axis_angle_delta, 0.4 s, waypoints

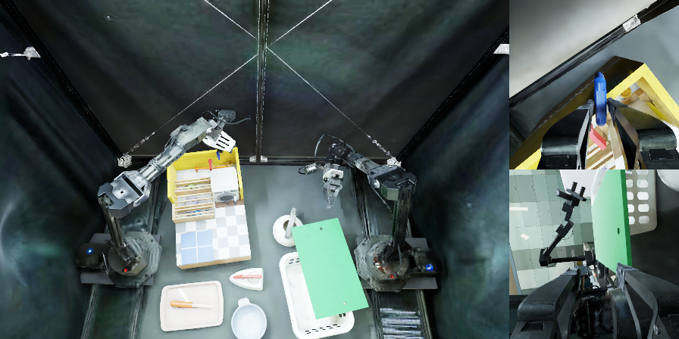R 179 -259 169, -97 22 -13, 13 -2 -99, 36. L 376 146 220, 24 -14 -96, -50 -87 0, 13. Camera -218 11 1244, 44 0 -90, 2 -100 0

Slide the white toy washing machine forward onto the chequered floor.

right position: 0.0 0.0 0.0; rotation: -0.08 -0.97 0.22 0.4; gripper: 3.6
left position: -0.1 0.0 0.6; rotation: -0.08 0.09 0.99 1.0; gripper: 2.5
